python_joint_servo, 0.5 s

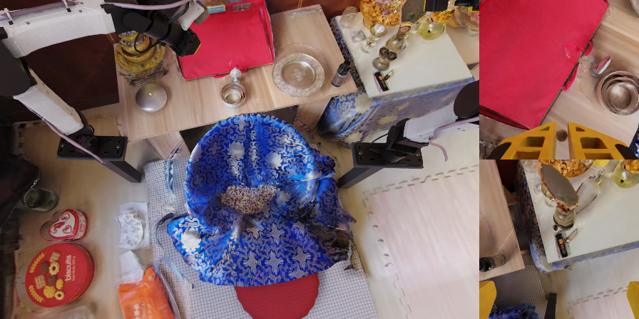R joints -12 77 97 -83 -5 -10, 278 -510 305, 46 0 -89, 0 -100 0, 94. L joints -56 92 79 -44 -5 -9, 248 133 193, 39 -40 -83, -71 -71 1, 7. Camera -298 -14 816, 32 1 -95, 3 -100 0
right.servo_j([-0.207, 1.348, 1.696, -1.452, -0.082, -0.178])
right.gripper.move(0.094)
left.servo_j([-0.970, 1.604, 1.387, -0.765, -0.091, -0.159])
left.gripper.move(0.007)

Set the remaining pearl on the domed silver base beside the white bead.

left.servo_j([-0.884, 1.295, 1.028, -0.684, -0.042, -0.084])
left.gripper.move(0.002)
